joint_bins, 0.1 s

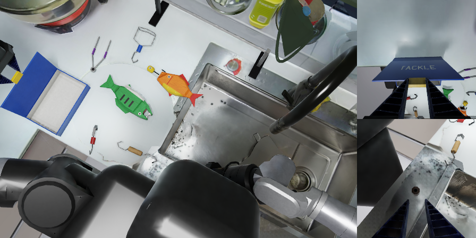R joints -60 -64 79 -131 85 -45 32, 122 -20 234, -40 60 -69, 83 56 1, 31. L joints 68 82 68 -97 104 88 18, 154 571 366, 0 0 -100, 100 -1 0, 34. Camera 116 23 1203, 17 9 -98, 47 -88 0

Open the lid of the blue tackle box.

129 132 130 130 134 130 132 68 125 133 121 145 136 130 140 71
